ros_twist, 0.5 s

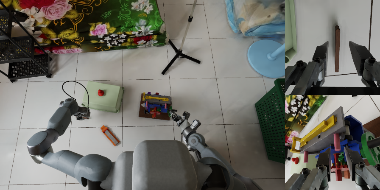R 381 -142 239, 75 43 -51, -9 -69 -71, 23. L 372 498 69, 0 -1 -100, -99 10 0, 32. Camera 59 51 1515, 32 0 -95, 0 -100 0

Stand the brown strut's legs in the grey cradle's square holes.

right_twist: {linear: {x: 0.000, y: 0.000, z: 0.000}, angular: {x: 0.00, y: 0.00, z: 0.00}}
right_gripper: {position: 0.025}
left_twist: {linear: {x: 0.001, y: -0.006, z: -0.060}, angular: {x: -0.01, y: 0.01, z: -0.01}}
left_gripper: {position: 0.026}
